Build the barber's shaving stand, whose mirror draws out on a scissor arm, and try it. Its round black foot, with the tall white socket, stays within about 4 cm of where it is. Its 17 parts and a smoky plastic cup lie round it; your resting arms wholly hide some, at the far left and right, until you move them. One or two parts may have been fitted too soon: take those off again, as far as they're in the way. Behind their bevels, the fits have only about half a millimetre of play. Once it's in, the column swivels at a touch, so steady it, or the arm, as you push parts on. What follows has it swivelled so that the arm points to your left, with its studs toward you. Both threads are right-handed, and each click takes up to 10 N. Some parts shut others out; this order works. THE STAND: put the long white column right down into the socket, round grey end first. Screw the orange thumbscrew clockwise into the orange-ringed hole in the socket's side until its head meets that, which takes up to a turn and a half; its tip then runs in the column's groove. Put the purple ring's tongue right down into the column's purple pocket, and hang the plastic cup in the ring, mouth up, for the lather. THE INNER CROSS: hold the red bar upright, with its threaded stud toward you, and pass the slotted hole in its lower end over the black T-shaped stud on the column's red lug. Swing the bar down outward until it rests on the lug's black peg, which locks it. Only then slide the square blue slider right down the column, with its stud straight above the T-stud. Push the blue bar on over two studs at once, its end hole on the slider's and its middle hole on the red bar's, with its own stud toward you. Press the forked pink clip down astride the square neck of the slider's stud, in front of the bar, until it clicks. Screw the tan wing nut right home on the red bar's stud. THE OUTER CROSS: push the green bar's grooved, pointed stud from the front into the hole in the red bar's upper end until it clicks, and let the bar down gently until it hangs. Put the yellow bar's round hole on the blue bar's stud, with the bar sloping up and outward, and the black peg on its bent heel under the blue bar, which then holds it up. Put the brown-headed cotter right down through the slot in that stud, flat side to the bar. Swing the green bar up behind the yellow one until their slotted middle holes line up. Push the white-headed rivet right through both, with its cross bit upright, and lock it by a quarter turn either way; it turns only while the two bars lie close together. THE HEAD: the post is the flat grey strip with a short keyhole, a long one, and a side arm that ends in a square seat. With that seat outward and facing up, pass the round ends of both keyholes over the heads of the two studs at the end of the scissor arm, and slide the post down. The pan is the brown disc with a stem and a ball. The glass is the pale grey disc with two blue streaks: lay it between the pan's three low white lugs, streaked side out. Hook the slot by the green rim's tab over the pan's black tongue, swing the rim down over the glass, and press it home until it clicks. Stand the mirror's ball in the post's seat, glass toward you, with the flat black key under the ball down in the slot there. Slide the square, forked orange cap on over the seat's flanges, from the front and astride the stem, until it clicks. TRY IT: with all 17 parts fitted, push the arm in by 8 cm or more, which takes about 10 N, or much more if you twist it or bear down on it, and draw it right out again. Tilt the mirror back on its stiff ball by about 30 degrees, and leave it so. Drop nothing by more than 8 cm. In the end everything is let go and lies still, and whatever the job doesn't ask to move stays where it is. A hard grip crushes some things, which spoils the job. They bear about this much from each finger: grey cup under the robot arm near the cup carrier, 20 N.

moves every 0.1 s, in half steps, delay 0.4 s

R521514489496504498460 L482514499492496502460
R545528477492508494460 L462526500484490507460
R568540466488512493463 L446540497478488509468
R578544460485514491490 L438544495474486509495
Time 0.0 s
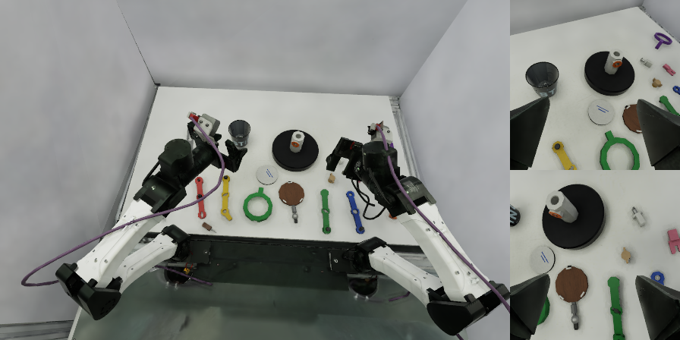C562 R567672356492556582596526491095 L483655362558514580581485444095

R576546458485512491494 L439542489472488510500
R550536467488506493500 L459526486480494505500
R550538467485504491500 L461522486480496505500
R552538465485504491500 L459516486482496505500
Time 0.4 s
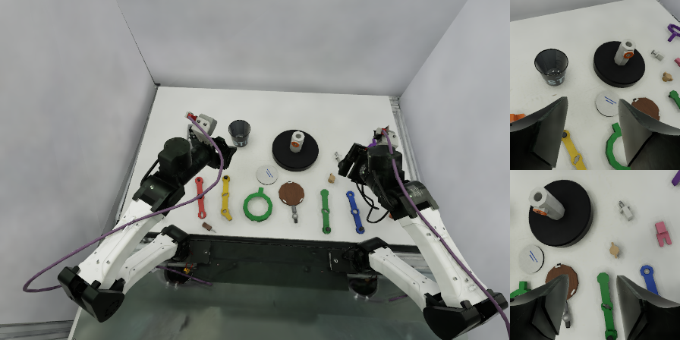C562 R573676353498559581596524485051 L477661363552523582585484451054

R568546460483508491500 L447518489480494507500
R550538467488504493500 L461506490486496507500
R548536467488502493500 L463508490486498507500
R546536469488500493500 L463510490484498509500
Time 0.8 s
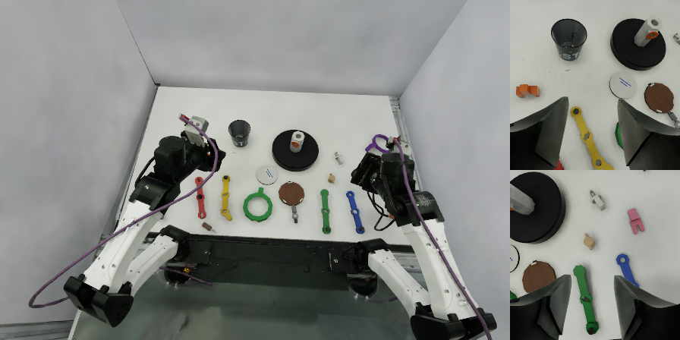C562 R582680348505563578595521477048 L469668363545535582589482459053

R562542464485504491500 L452518493480496509500
R548534471488502493500 L462510496484498509500
R544534471488498493500 L464512494484498509500
R544534471488496493500 L463512492484500509500
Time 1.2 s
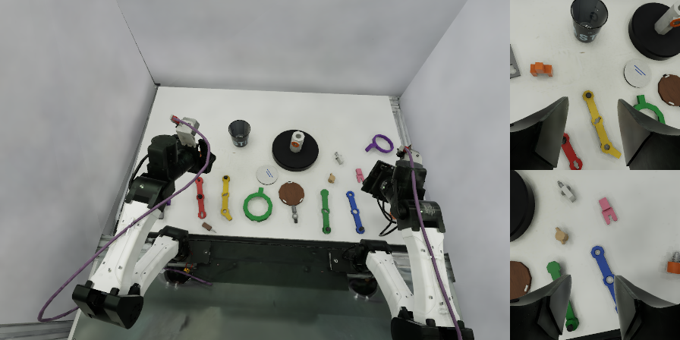C562 R593686343514567573594515468048 L460673362537546581593481468053

R560542465486502493500 L450516493482496509500
R545532473490500495500 L460508496488496507500
R543532476490498495500 L462512496486498507500
R547534477490496493500 L462512496486500509500
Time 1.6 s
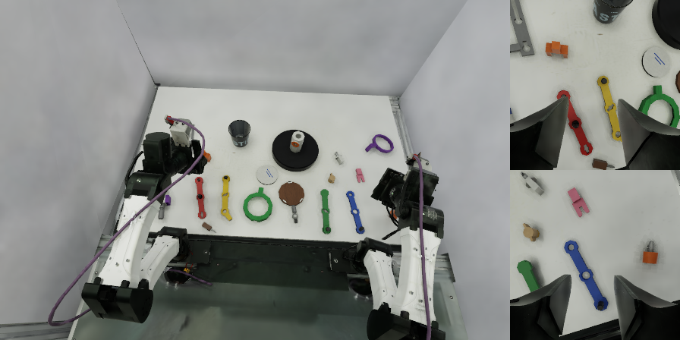C562 R603692337521571567592510461048 L452679362529557577596482477053

R563542472488502493500 L450516497482496509500
R553532481492500492500 L460506498488498509500
R530512498498494494500 L456512498484496509500
R511496511504488494500 L448518497483494511500
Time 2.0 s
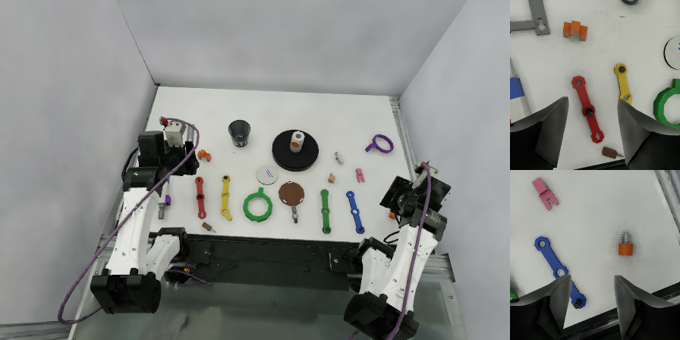C562 R611697332527575561589504455048 L445686361522567571598484485053

R505492516506490496500 L442518499481492511500
R505492514506494496500 L432524500479490515500
R505492512506496498500 L434524500479490515500
R505492512506496498500 L434518500481490517500
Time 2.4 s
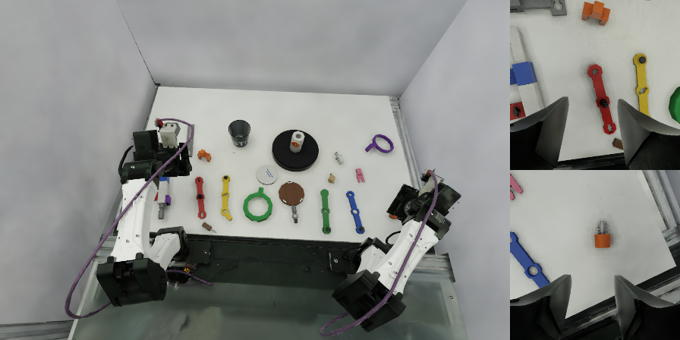C562 R618703327530579554587500451048 L437691361516575564599486492053

R503494510506496498500 L452508501487494513500
R502494508 L458502500491496513500
R502496504 L462498502493498510500
L460500504493496510500
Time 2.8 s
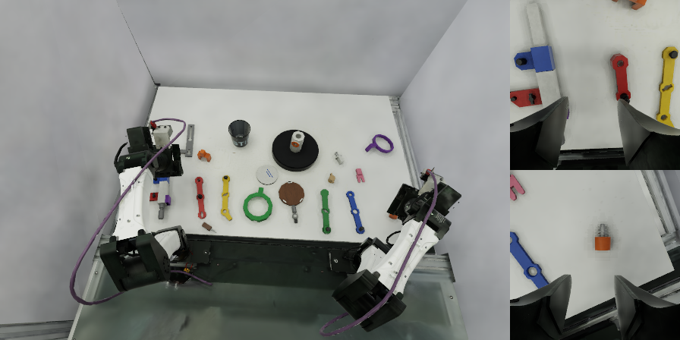C562 R618703328530578555589499454048 L428698360508584554600490501053

L464500504492496508500
L470496504494498508500
L472492506496498508500
L474490507496498506500
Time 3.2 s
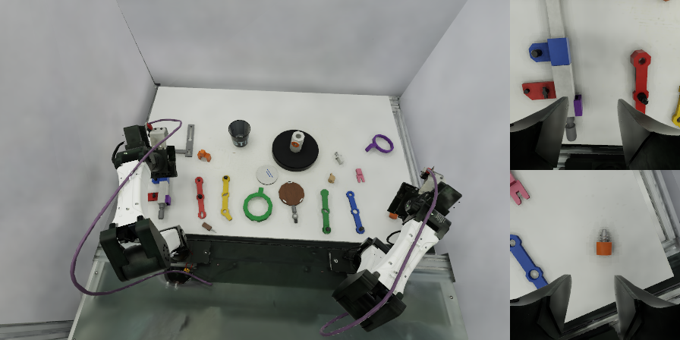C562 R619702329529577557589499455048 L422702359502588548600495505053

L474492507496498506500
L474494505496498506500
L480490505498500506500
L484486507
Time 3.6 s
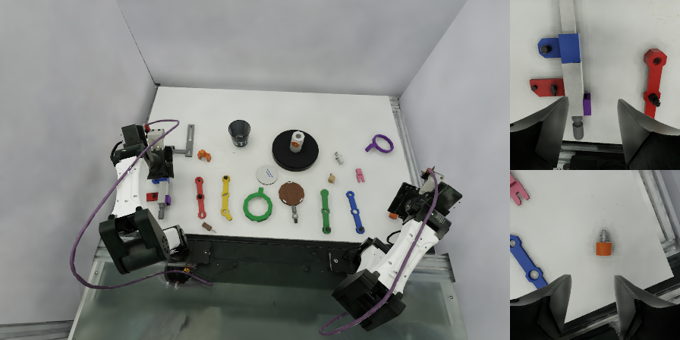C562 R619702329529576557589499455048 L419704359499590543600497508053

L488484509
L490482509
L490482509
L490482509
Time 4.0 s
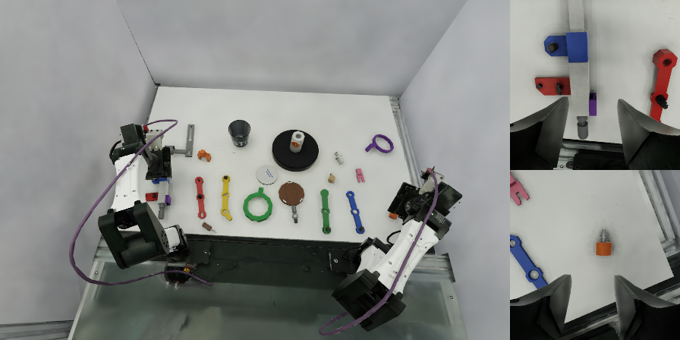C562 R619702329529576557589499455048 L417706359497592540600499510053

L492484506
L496492500
hold
L502502496
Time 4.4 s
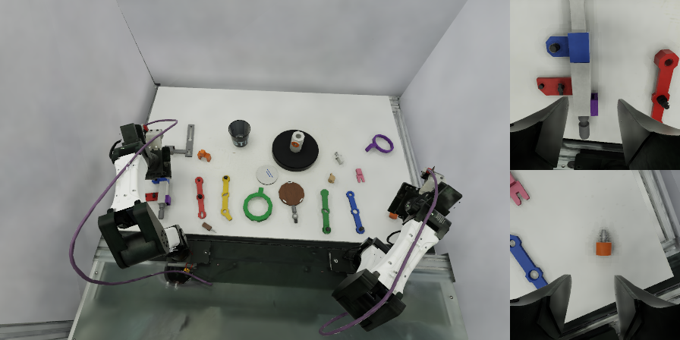C562 R619702329529576557589499455048 L416705359496591541600500509053

hold
hold
hold
hold
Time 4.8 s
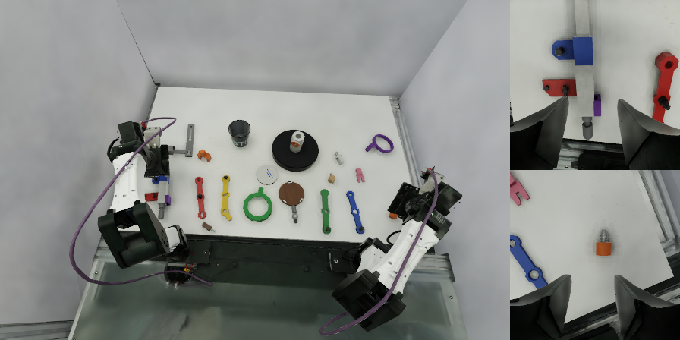C562 R619702329529576557589499455048 L415703360496591542600501509053

R508520502484500509500 L498508500490498499500
R516540505469500516500 L496516500482500497500
R522554507455500523500 L494530498466498496500
R529548508453500519500 L494538494460498496500
R529516512470500506500 L497530490466500498500
R529502512478500499500 L499526488468498498500
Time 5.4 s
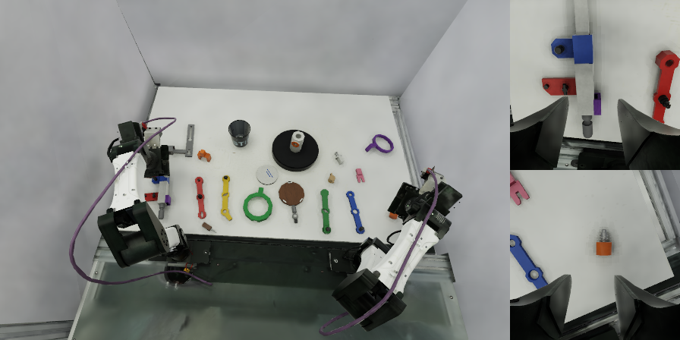C562 R619704329528579555589500455048 L415704360496592539600501509053

R529500512482500499500 L501518488472500498500
R527506513478500503500 L502516492472500498500
R521510511478500503500 L503518490474500497500
R517498509486500499500 L507512486480500497500
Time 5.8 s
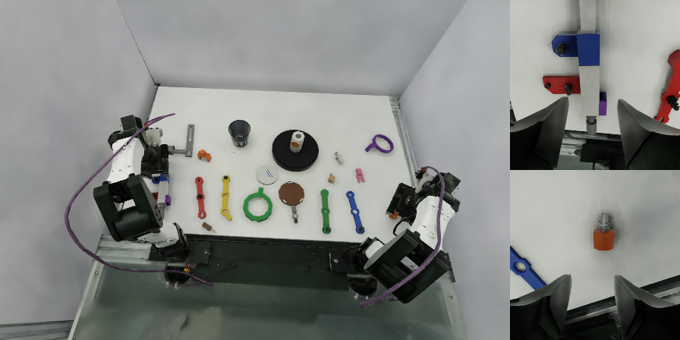C562 R620715328513593533589504455048 L412709360497597523599500510053

R513488509494500496500 L509510485480500497500
R510482507 L507512488480500497500
R508482508 L507516490476498497500
R506484508 L507520490474498495500
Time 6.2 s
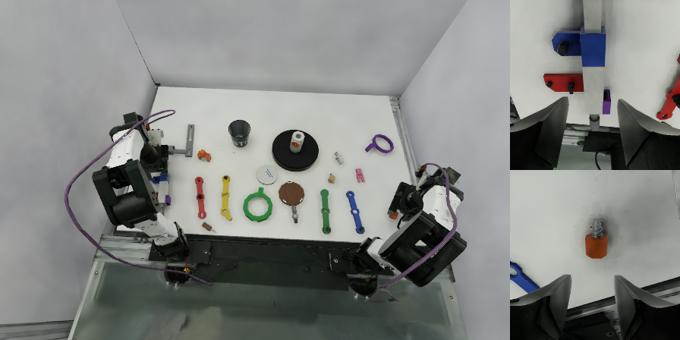C562 R623718329509597523589503454048 L411712361498599511599501510053

R506484508 L507516488474498497500
R504486506 L509508487482498497500
R500492502 L511502485488498499500
R498498496 L513498485492498498500
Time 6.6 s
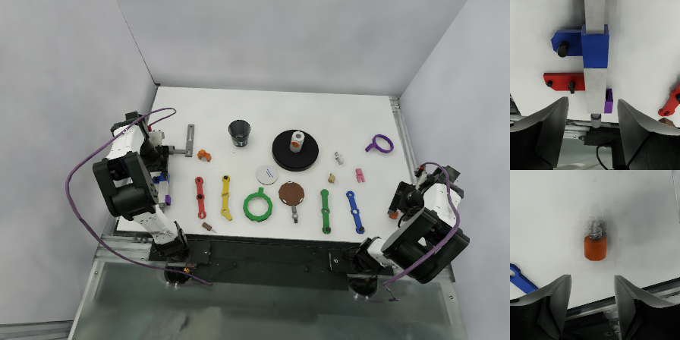C562 R623718329509597522589502455048 L410714361499600503600500510053

R498500496 L513498487494498498500
L513498487494498498500
L511498489494498500500
L511498489494498500500
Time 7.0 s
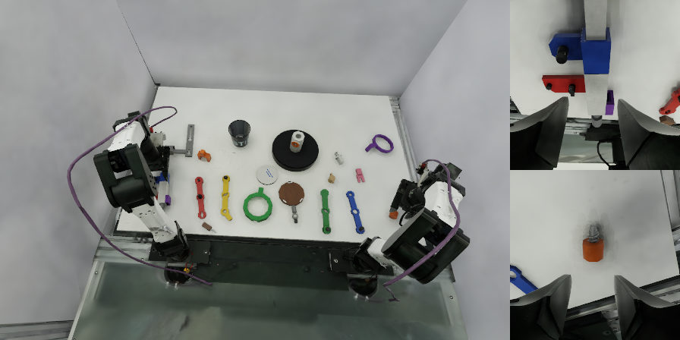C562 R624716330511597523589500455048 L410716361501600496600500510053

L508498492
L504498494
hold
hold
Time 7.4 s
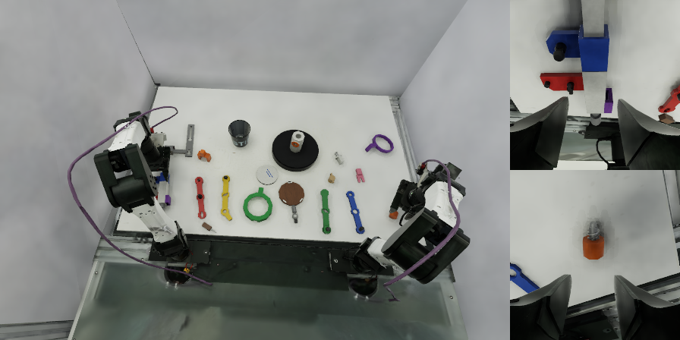C562 R624716330511597522589500454048 L411716360501600495600500510053

hold
hold
R502520506
R505536510
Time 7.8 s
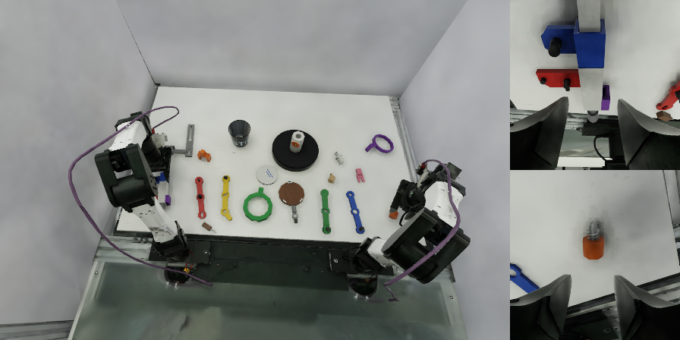C562 R624716330511597522589500454048 L412716359501600493599500511053

R507546512
R505550510
R498550504
R498544502
R496536502
R496532500
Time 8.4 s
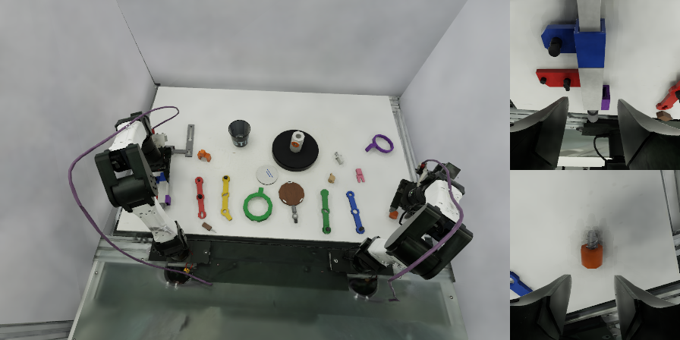C562 R625719332511597522589500454048 L412716359501600493599500511053

R496532500
R494534498
R492536496
R492530494
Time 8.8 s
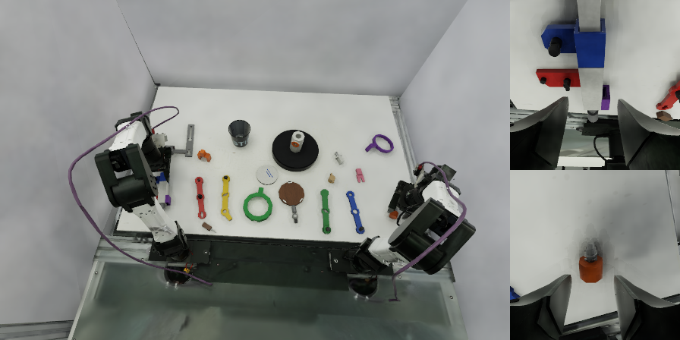C562 R626723333511597522589500454048 L412716359501600493599500511053

R492524492
R492520492
R489518491
R487520489
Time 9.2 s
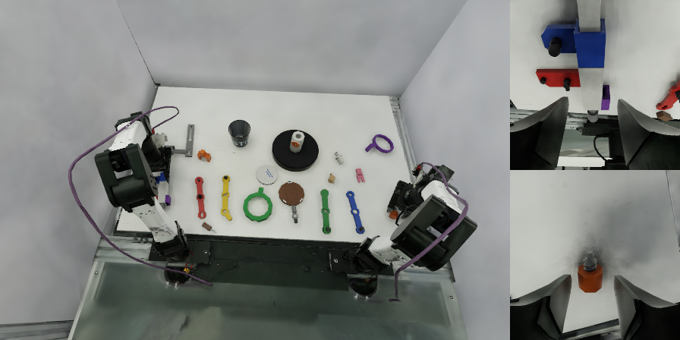C562 R627726334511597522589500454048 L412716359501600493599500511053

R487520489
R489516491
R496508496
hold
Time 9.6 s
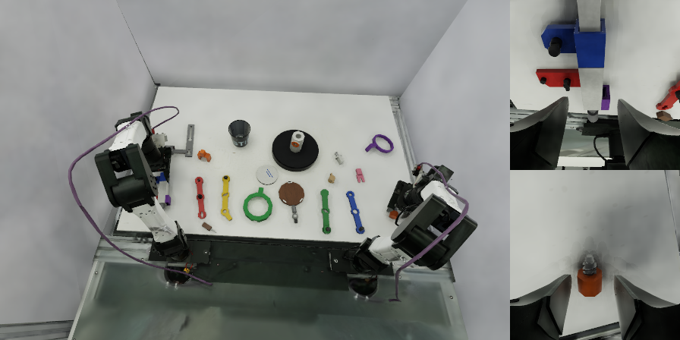C562 R627726334512597523589500454048 L412716359501600493599500511053

R500500500500498500460
R498500500500498500460
R498500498500498500463
R498500498500498500475
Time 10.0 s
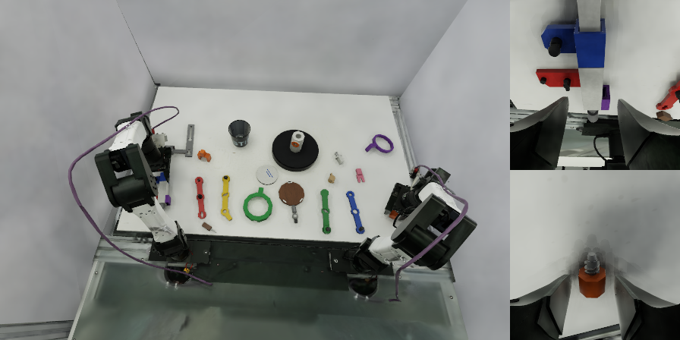C562 R626728333511597522589501454048 L412716359501600493599500511053

R498500498500498500475
R498500498500498500475
hold
hold
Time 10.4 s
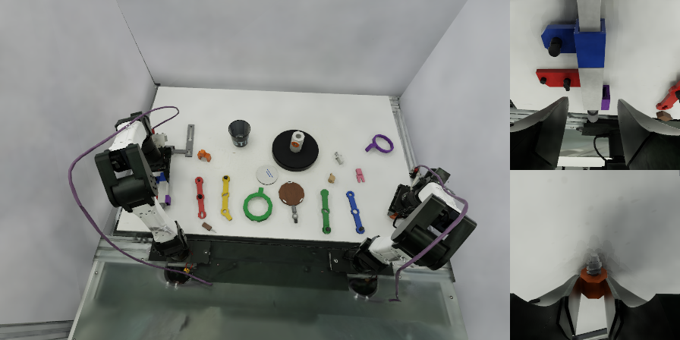C562 R626728333511597522589500454025 L412716359501600493599500511053

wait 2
R500482498
R500462498
R488436505500502500490
R481408513502504498490
R464408532504512498490
R444424539504520498490
R426448534500528502490
R443464521498528504490
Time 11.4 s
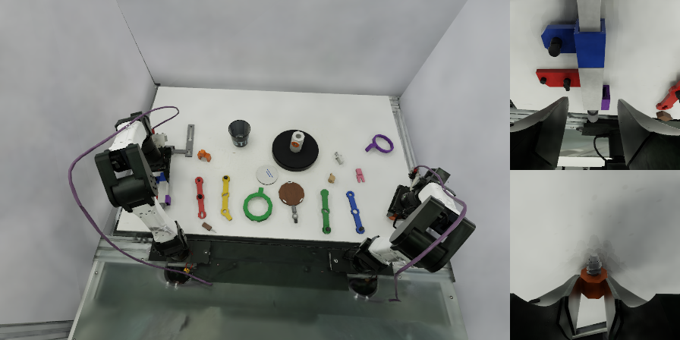C562 R624727331509597521589501455025 L412716359501600493599500511053

R451458525500532502490
R454448535504534500490
R442440543504534498490
R452448537504528498490
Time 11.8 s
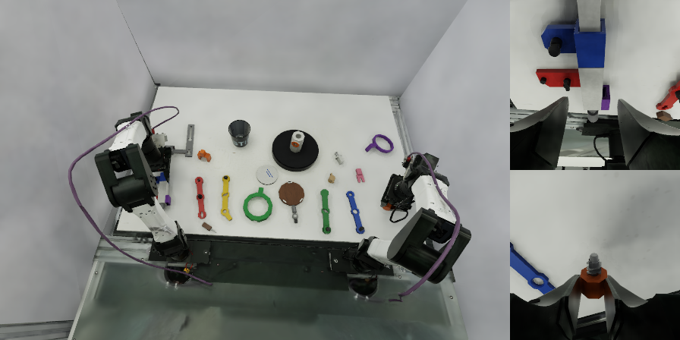C562 R614718338510597522589500455025 L412716359501600493599500511053

R454450533504532498490
R452452531500536498490
R440448537500536498490
R454456533500530498490
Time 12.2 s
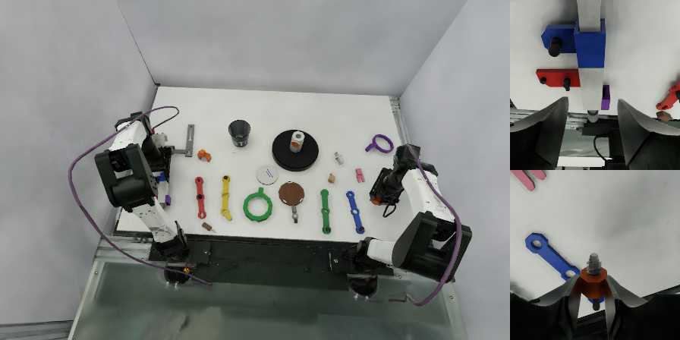C562 R606715341511597520586501448025 L412716359501600493599500511053

R454462531500534498490
R452464529500534498490
R438460540500536498490
R450464535502528498490
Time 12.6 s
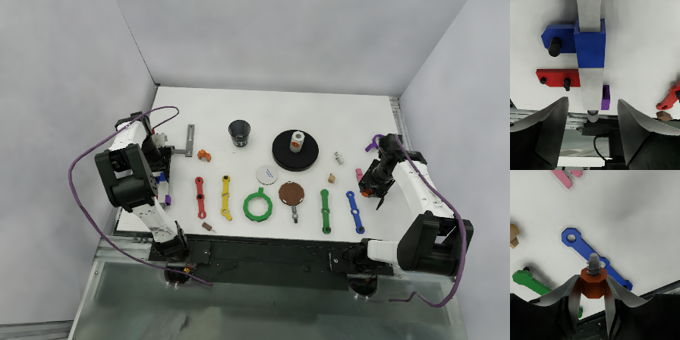C562 R596709346513597520581501441025 L412716359501600493599500511053

R452476535500532498490
R450486533500534496490
R436490542500536496490
R448488535502528496490
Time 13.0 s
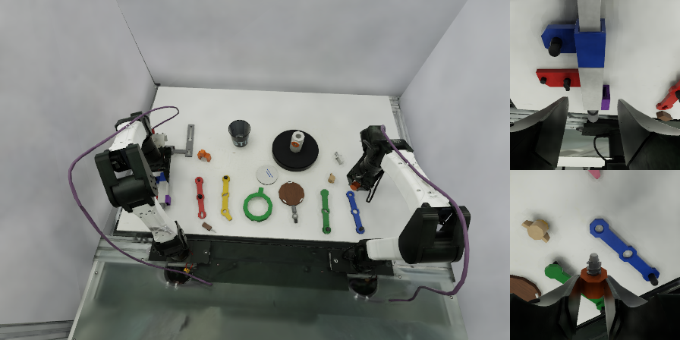C562 R584705352515597518575501434025 L412716359501600493599500511053

R456500537504530496490
R458512536504532496490
R452520541504530496490
R444534543504526496490
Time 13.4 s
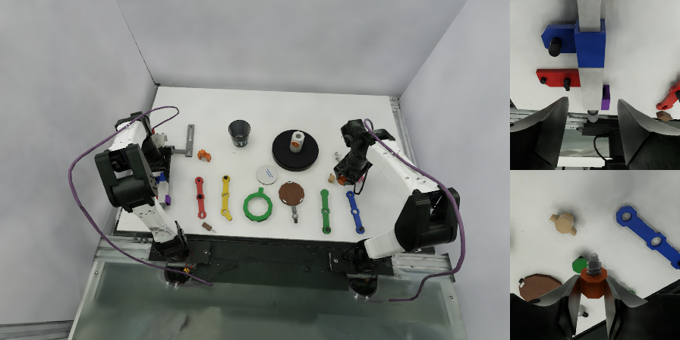C562 R574706357516597515568500427025 L412716359501600493599500511053

R449540547506526498490
R465528546510524497490
R476532543510520497490
R484528541512516497490
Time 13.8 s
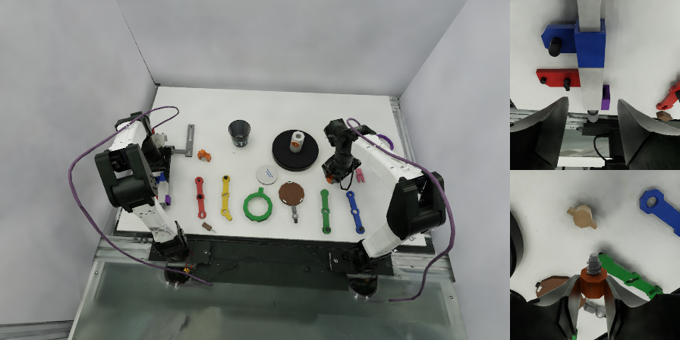C562 R566710359519598511561498421025 L412716359501600493599500511053

R490526535510514497490
R497530524506510496490
R503532516504508496490
R509532510502506494490
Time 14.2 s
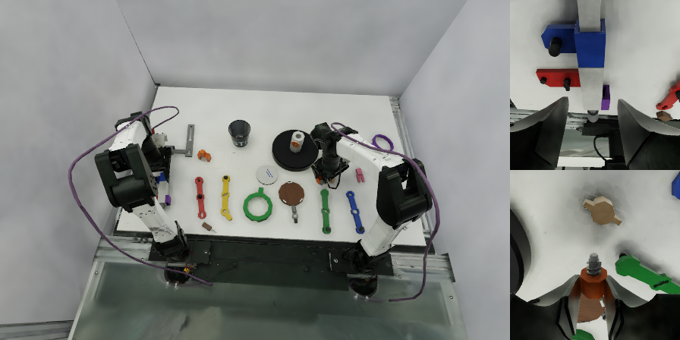C562 R560718362519598510555498416025 L412716359501600493599500511053

R508530506502506494490
R508522508502506494490
R508518508502504494490
R508518508502504494490
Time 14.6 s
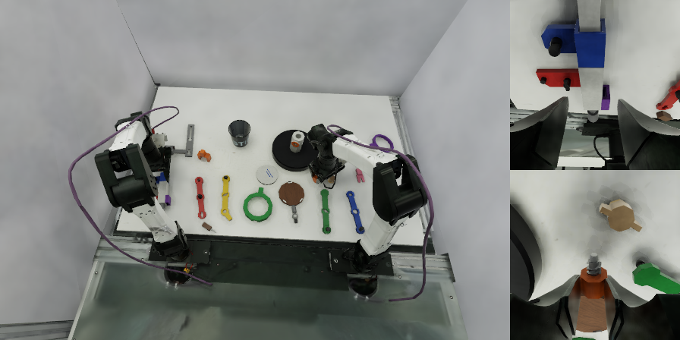C562 R558722365519597512553500415025 L412716359501600493599500511053

R510522505500504494490
R512522501500504494490
R510516503500504494490
R510510503500504494490
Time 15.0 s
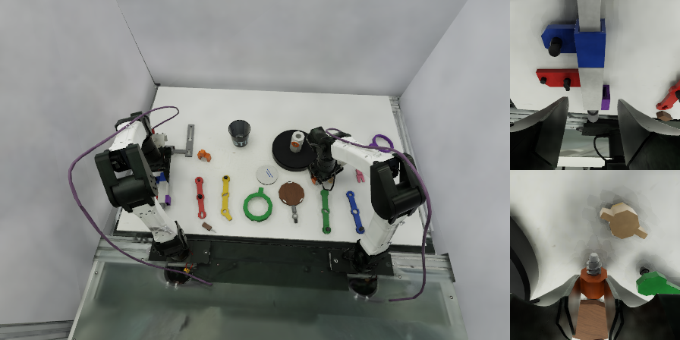C562 R557726366519597513552501415025 L412716359501600493599500511053

R510504505500504494490
R510504503500504494490
R510504501500504492490
R510504503500504492490
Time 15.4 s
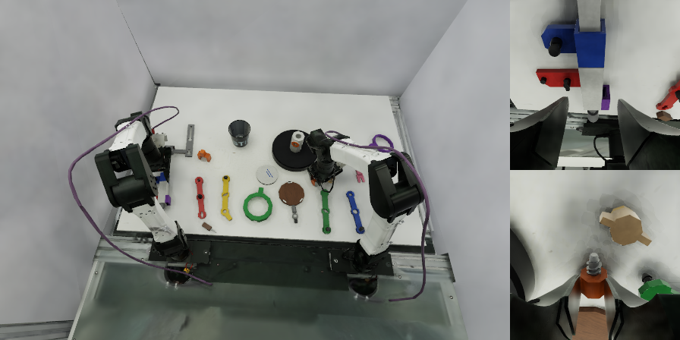C562 R558728365518597513552501415025 L412716359501600493599500511053

R510504501500504494490
R510504501498504494490
R510504503
R508502504
R506502504
